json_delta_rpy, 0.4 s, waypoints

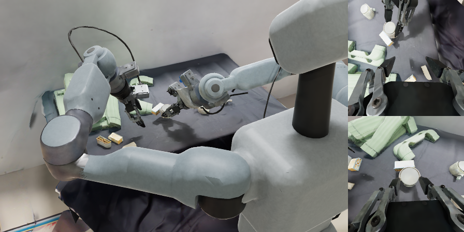R 610 24 49, 67 23 -71, 38 -92 6, 50. L 564 149 101, 5 -43 -90, -94 27 -19, 81. Camera -367 515 900, 69 -37 -62, -47 -88 0

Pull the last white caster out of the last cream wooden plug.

{"right": {"position": {"x": -14.7, "y": 10.5, "z": 6.2}, "rotation": {"roll": -5.6, "pitch": -6.3, "yaw": 28.5}, "grip": 0.07}, "left": {"position": {"x": 23.5, "y": -49.0, "z": 4.3}, "rotation": {"roll": 0.2, "pitch": -4.3, "yaw": -8.6}, "grip": 0.81}}
